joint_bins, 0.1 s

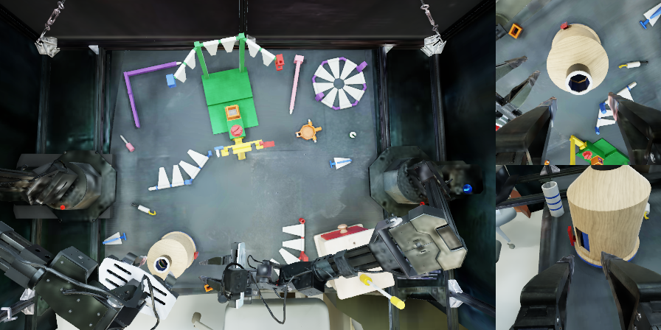R joints 31 35 9 56 -40 -31, -226 108 92, 2 96 -29, 99 -5 -12, 28. L joints -35 -4 9 0 86 84, -186 194 216, 0 1 -100, 50 86 0, 55. Camera -20 6 857, 9 -2 -100, -1 -100 2

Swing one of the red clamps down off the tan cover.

128 129 129 130 125 125 112 128 128 128 128 128 128 225
